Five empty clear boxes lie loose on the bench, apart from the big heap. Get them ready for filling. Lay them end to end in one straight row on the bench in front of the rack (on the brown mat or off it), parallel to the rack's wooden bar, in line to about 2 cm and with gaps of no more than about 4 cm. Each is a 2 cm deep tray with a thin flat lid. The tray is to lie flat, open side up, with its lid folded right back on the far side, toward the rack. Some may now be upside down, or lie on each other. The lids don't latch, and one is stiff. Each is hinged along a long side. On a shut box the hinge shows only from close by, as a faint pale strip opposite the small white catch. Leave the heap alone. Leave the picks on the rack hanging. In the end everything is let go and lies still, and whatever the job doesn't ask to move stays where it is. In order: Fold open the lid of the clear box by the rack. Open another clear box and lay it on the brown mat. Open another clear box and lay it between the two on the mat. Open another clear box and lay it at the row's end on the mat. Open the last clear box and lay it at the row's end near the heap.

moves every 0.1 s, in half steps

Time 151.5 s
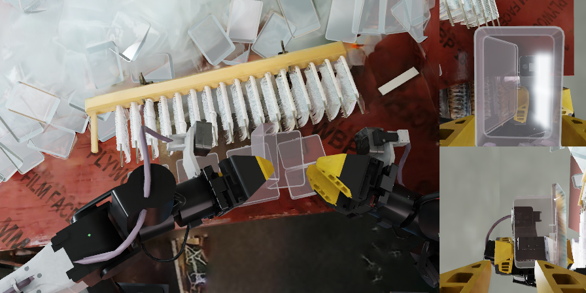C570 R513660301413470539468595502033 L496663300585531541535407498059

R506488504 L500482504
R504492504 L500482504
R504492504 L500482504
R504492504 L500482504
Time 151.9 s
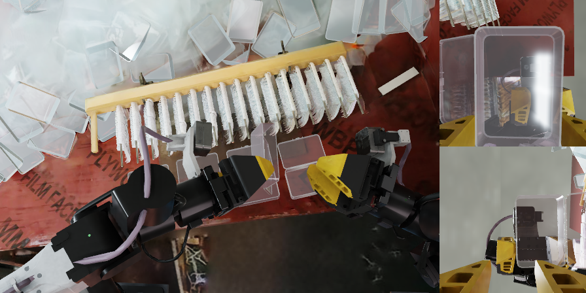C570 R513660301413470539468595502033 L496663300585531542536407498059

R504492504 L500482504
R504492504 L500482504
R504492504 L500482504
R504492504 L500484502
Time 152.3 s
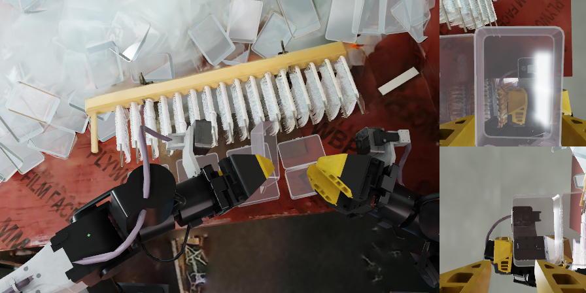C570 R513660301413470539468595502033 L496662301585530543535406497059

R504492504 L498490502
R504492504 L498496500
R502494502
R502494500
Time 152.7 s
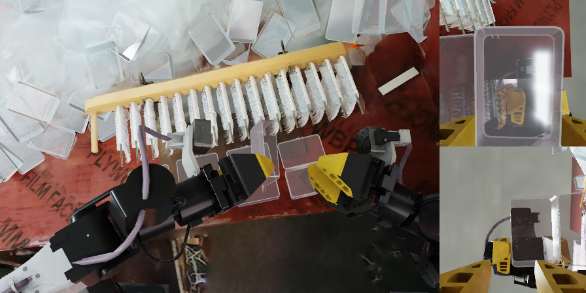C570 R514660302414469540468595503033 L496662301585530543535407496059

R502494500
R502494500 L500496500
R502494500 L500496500
R502494500
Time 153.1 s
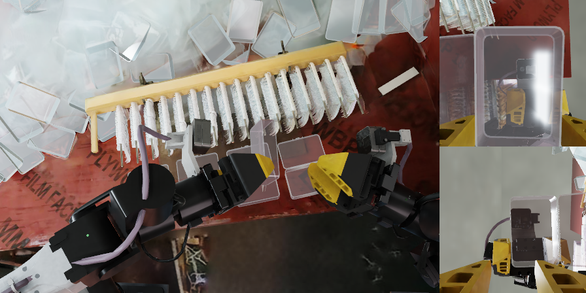C570 R514660302414469540468595503033 L496661301585530543535407496059

R502494500
R502494500
R482488507
R463480514506500504500
R439470525508500506500
R430462534510504505500
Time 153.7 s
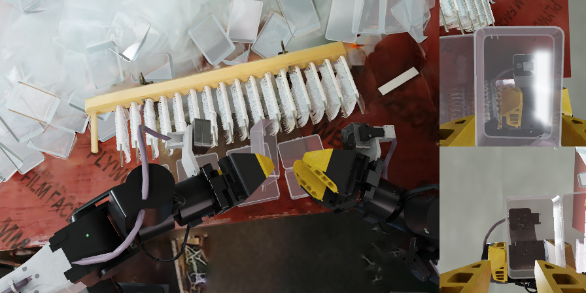C570 R507658303413468538466594502033 L496661301585530543535407496058

R436462534510506505500
R446464533510508503500
R456466529508508504500
R459470524506506502500
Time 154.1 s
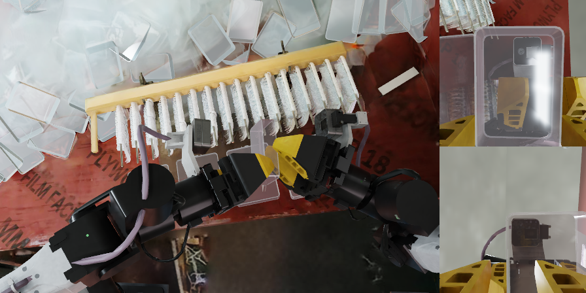C570 R498654307414465538464593504033 L496661301585530544535407496058

R471480520504504500500
R481488513504504500500
R486488505506500500500 L502502494
R486488503506500500500 L504502492
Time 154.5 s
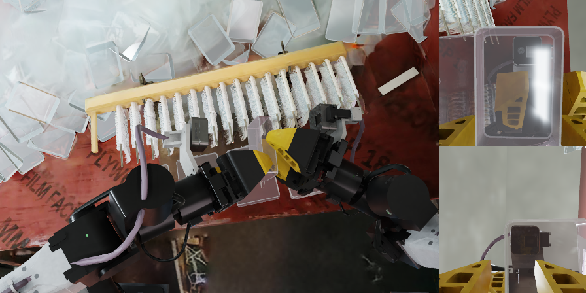C570 R496653310415465540464593504033 L496661302584530546536407496058

R488488501506498500500 L504502492
R488488499506498500500 L504502492
R488488499506498500500 L504502492
R488488499506498500500 L504502492
R488488499506498500500 L504502492
R490488499506498500468 L504502494
R490488499506498500468 L504502494
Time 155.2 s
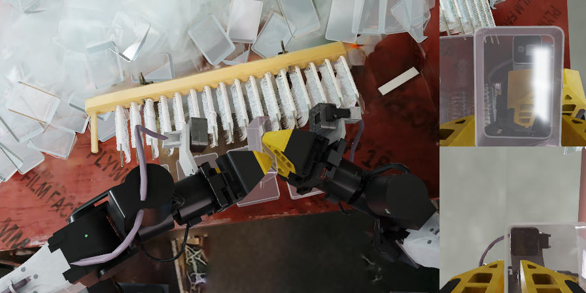C570 R496653310416465541464593505006 L495661302583531546536407496058

R492488496506498500490 L504504494
R492492496 L506500494498506498490
R490492495504496498500 L506500494498506498490
R490492495504496498500 L506500494498506498490
R492492494506496498499 L506500494498506498490
R492492494506496498499 L506500494498506498490
R492492494504496498499 L506500494498506498490
R492492496 L506500494498506498490
R492492496 L506500492498506498514
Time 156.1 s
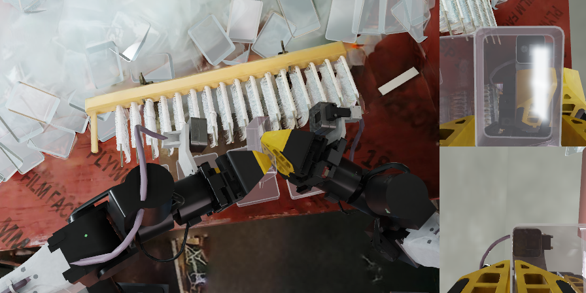C570 R496653310416465541464593506002 L495661302583531546536407496060

R492492496 L506500492498506498510
R492492496 L504500494498504498531
R494492496 L498500502500498500523
R494492496 L486496501500496500513
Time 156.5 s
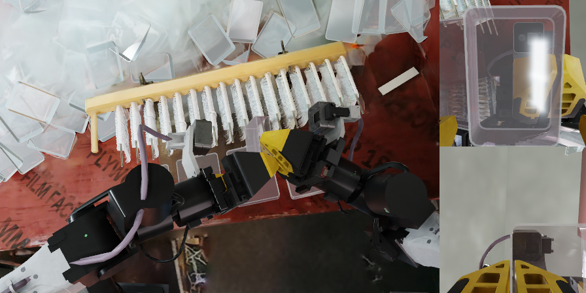C570 R496653310416465541464593505002 L496661300586531541535407496092

R496494496 L476494499502494500500
R502496496 L451490491504494504500
R506500496 L433488484508494508500
R514502495 L425502488517498521500
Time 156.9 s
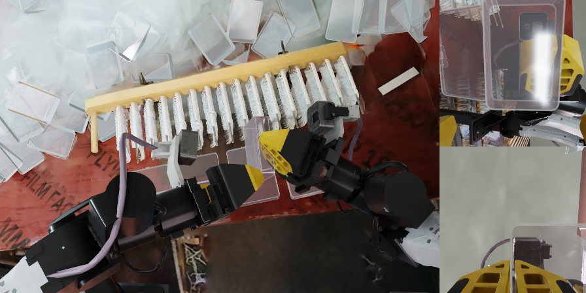C570 R495652310415465540464593505002 L489661295586534539539408495093

R520506495 L426512498524500531500
R531524480507498486499 L430524506528506538500
R540540464511496473499 L432526506532508542500
R547556447522494457499 L436528506533512544500
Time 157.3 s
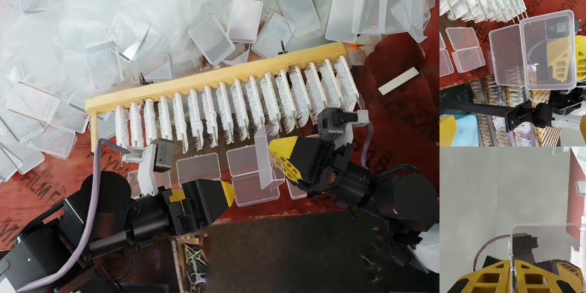C570 R500658308412474540474596505002 L477666293579549538557419486093

R549566439533492446499 L436526506535514546500
R549576447547492437499 L436526508533516546500
R548576457560490434499 L436528510531518548500
R546574469568488432499 L434530510529520548500
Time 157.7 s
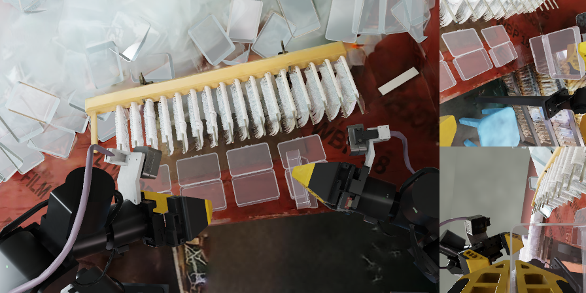C570 R508672302407502536509598517002 L467671291569562537572436472093

R545574473574484432499 L434530510529520550500
R543564476578478435499 L432532508525522553500
R541552482581472437499 L430534508523522553500
R539542488579468439499 L427534512523522555500
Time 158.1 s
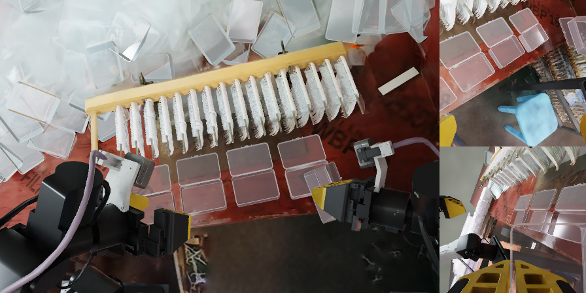C570 R516688297410531530542581541002 L457676290557575534581457459093

R538530494581464443499 L422534510521524555500
R538528496579458445499 L420534511519524557500
R540532496575454444499 L418534511519524557500
R540534498569448444499 L422530510515522555500
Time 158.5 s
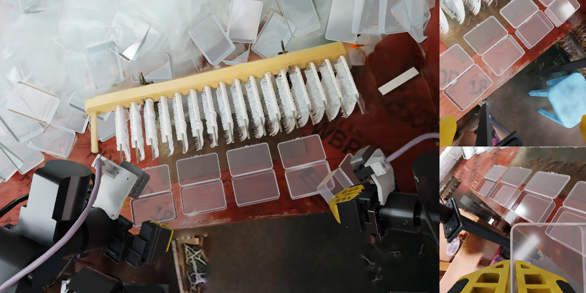C570 R522696295417549525552554566002 L448680289544584532582476448093

R542538502565444444499 L424528510513520553500
R546544505559438445499 L438522509508516544500
R550548505553434445499 L448518509506510534500
R551546511549426449499 L460512508505504524500
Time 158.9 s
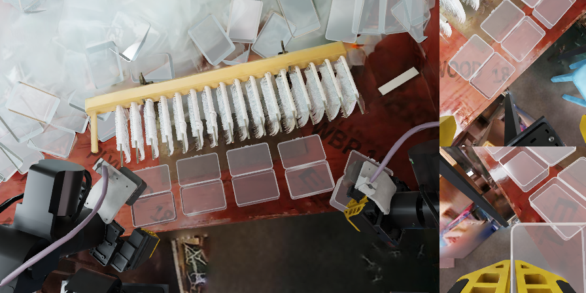C570 R530705292429569513541525588002 L441683289533589531579493439093

R551546513543422451499 L470508508503500518500
R547538523538422462499 L476508505503498516500
R546532529532424468499 L476506505501494514500
R540532538529432476499 L478506505501494512500
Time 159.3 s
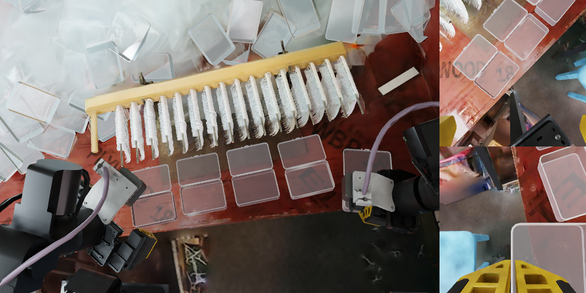C570 R538713295446584497504506600002 L440683289531590532577496436093

R537532544525438481499 L478506505501494512500
R524534543517456489499 L478508505501494512500
R512536541512472493499 L478506505501492512500
R505524526506486498499 L478506505501492512500
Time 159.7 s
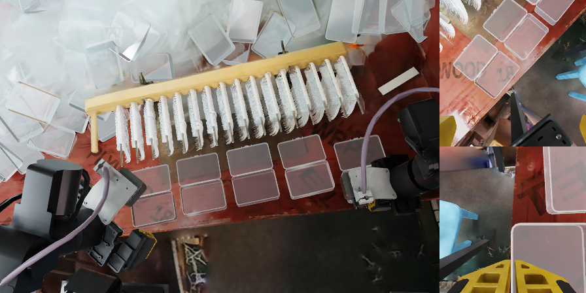C570 R541718300453588492483500599002 L440683289531590532577496436093

R505510516504494500499 L478506505499492512500
R505500510 L480506505499492510500
R503498510 L480508505501492510500
R502498508 L480508505501492510500
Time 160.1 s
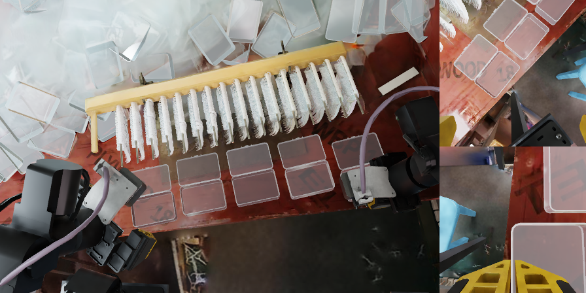C570 R541720302454588492480498598002 L440683289531590532577497436093

R502500506 L480508505501492510500
R502500506 L480508505501492510500
R502500506 L480508505501492510500
R502500506 L480508505501492510500
R502500506 L482508505499492510500
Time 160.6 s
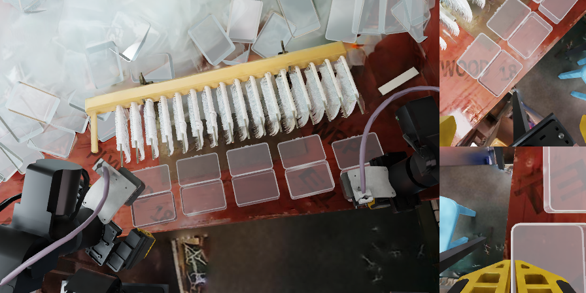C570 R541720302454588492480498598002 L438684289528590533578499437093

R502500506 L486506503498494508500
R502500506 L492506500498496504500
L494504500
L496504500
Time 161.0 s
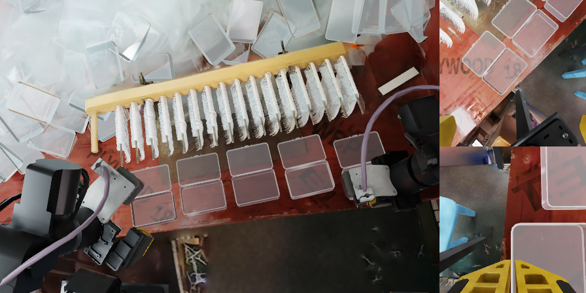C570 R542720302454588492480498598002 L437684290526591533578500438093

L496504500
L498504498
L498504498
L498504498
L498504498
R496498498 L498504498
L498504498
L498504498
L498504498
L498504500
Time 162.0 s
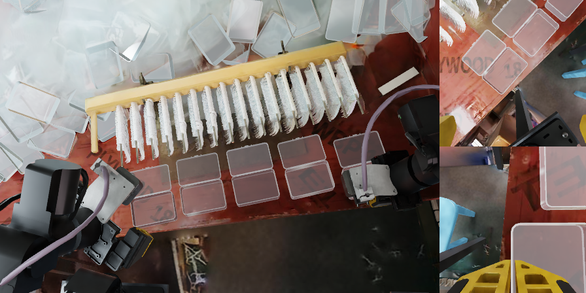C570 R542720303454588492481498598002 L437684290526591533579500438093

L498504500
R497508510
R495518520496500502499
R494530528494500502499
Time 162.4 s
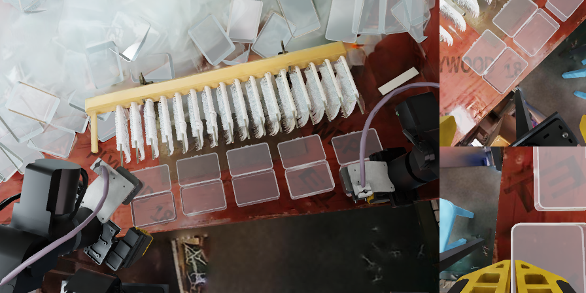C570 R541722305453588492481499598002 L437684290526591533579500438093

R494536532494502502499
R497530526
R499526514
R500520506
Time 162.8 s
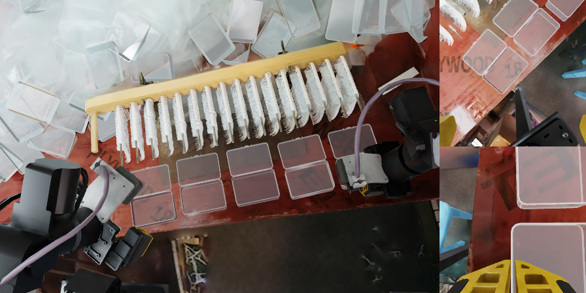C570 R540726309452587491481499598002 L437684290526591533579500439093

R502520500
R504518496
R504516492
R505514488494500500514
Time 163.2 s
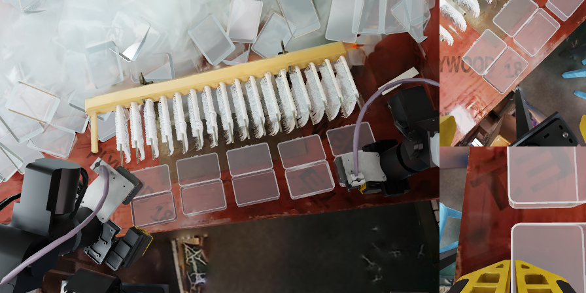C570 R540728311451587492481498598004 L437684290526591533579500439093

R505512488494500498509
R505510488494500498526
R505508488496500498519
R505506488496500498511
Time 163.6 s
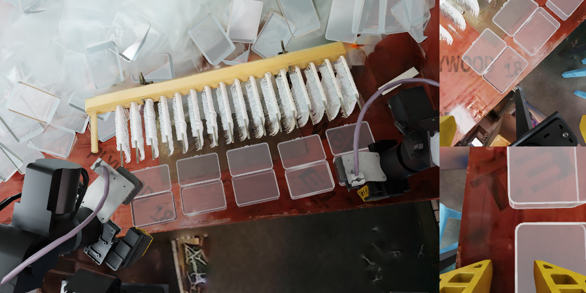C570 R540728311451587492481498598031 L437684290525591533579500438093

R505502490
R504478498508500500500
R501452510518500503500
R502420508520512501500
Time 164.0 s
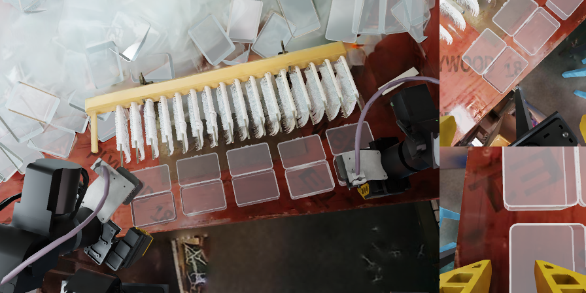C570 R539726312450587495482495598032 L437684290525591533579500438093

R506404502516524497500
R511398489502550492500
R517400483489572487500
R521402475481588485500
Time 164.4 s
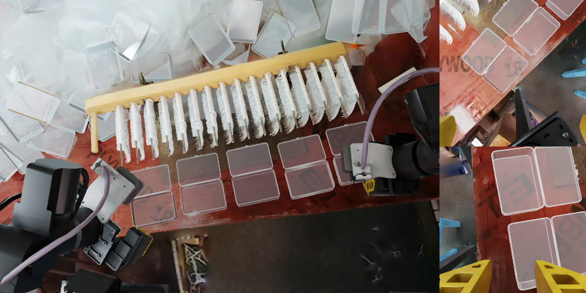C570 R540707309452587509502491600032 L437684290525591533579500438093

R525404475479598487500
R531406476481602491500
R535406474484604493500
R531426480488590497500
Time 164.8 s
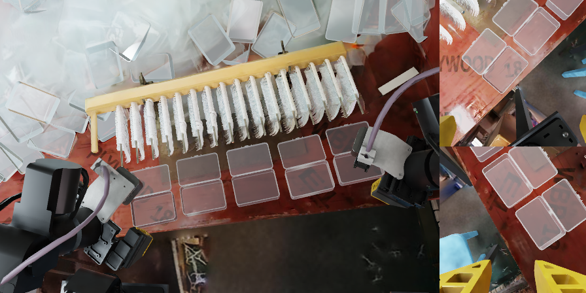C570 R542690304462590520545499589032 L437684290525591533579500438093

R527444486494576498500
R524472495496552496500
R520488497496532494500
R516496501498520494500
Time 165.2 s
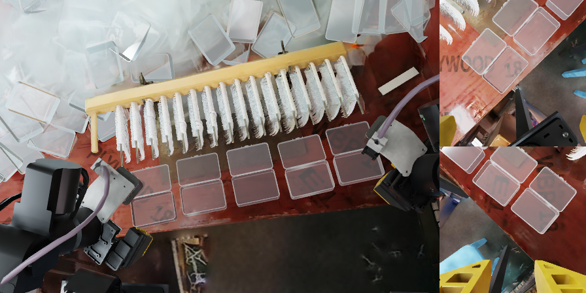C570 R544685303466591526564502577032 L437684290525591533579500438093

R512500499500512494500
R510500499502508494500
R510500499502506494500
R510500499502506494500
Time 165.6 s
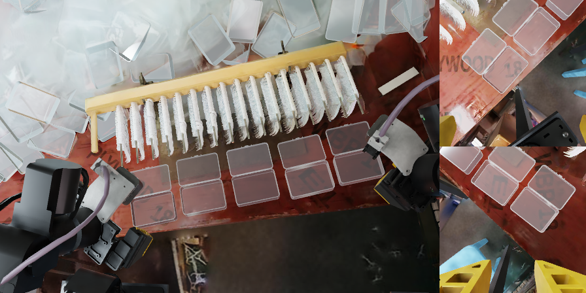C570 R544685303467591526566503575032 L437684290525591533579500438093

R510500499502506494500
R510500499502504494500
R510500499502504494500
R510500499502504494500
R510500499502504494500
R510500499502504494500
R510500499502504494500
R508500498502504494500
R506498498
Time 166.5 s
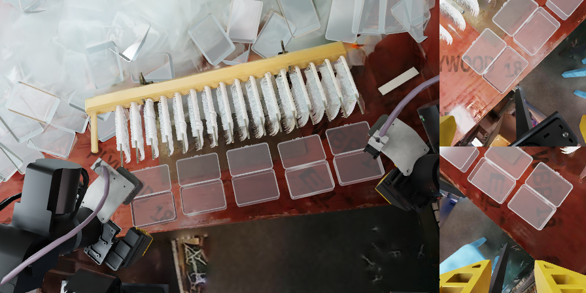C570 R545685303469591526567501574032 L437684290525591533579500438093

R504498498
R502496498
hold
hold
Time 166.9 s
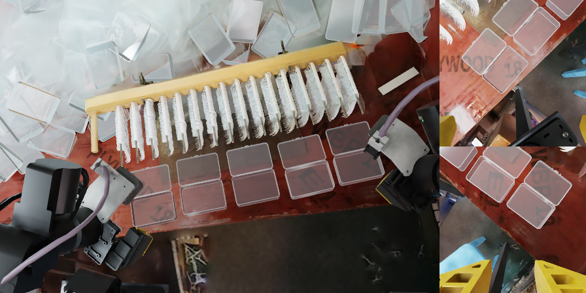C570 R546685303470592527567501574032 L437684290525591533579500438093

hold
hold
hold
hold
hold
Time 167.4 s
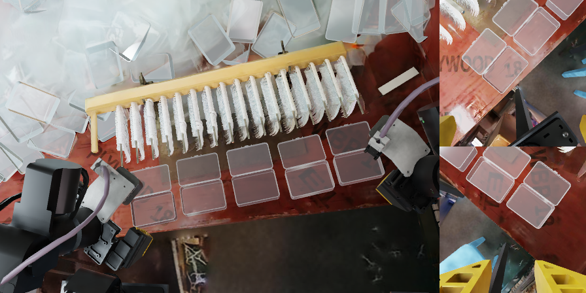C570 R546685303470591527567500574032 L437684290525591533579500438093

hold
hold
hold
hold
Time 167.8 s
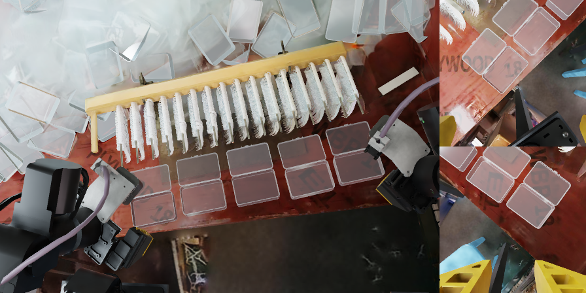C570 R546685303470591527567500574032 L437684290525591533579500438093

hold
hold
hold
hold
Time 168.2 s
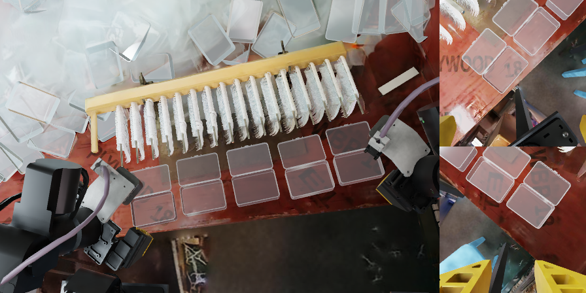C570 R546685303470591527567500574032 L437684290525591533579500438093

hold
hold
hold
hold
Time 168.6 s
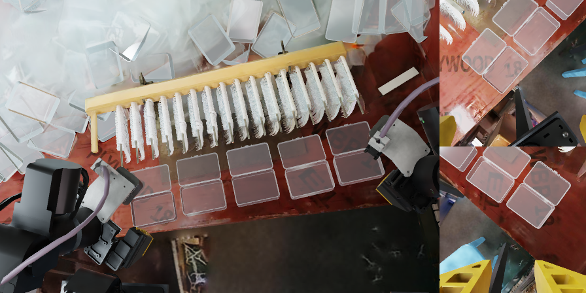C570 R546685303470591527567500574032 L437684290525591533579500438093

done
